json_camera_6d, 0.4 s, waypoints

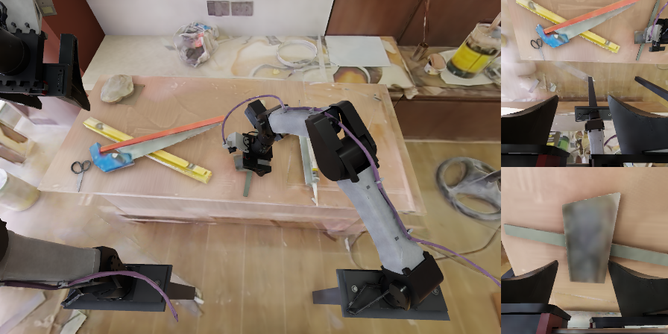R 32 -12 856, -34 50 80, -2 -85 53, 87. L -345 -120 426, 1 4 100, 100 3 -1, 87. Camera 759, -1 -49 -87
{"right": {"position": [0.032, -0.012, 0.856], "rotation": [-0.940, -0.164, -0.299, -0.019, -0.851, 0.525], "gripper": 0.087}, "left": {"position": [-0.345, -0.120, 0.426], "rotation": [0.035, -0.998, 0.044, 0.999, 0.034, -0.011], "gripper": 0.087}}

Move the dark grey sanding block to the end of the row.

{"right": {"position": [0.035, -0.017, 0.859], "rotation": [-0.937, -0.177, -0.300, 0.000, -0.861, 0.508], "gripper": 0.087}, "left": {"position": [-0.345, -0.120, 0.426], "rotation": [0.035, -0.998, 0.044, 0.999, 0.034, -0.011], "gripper": 0.087}}
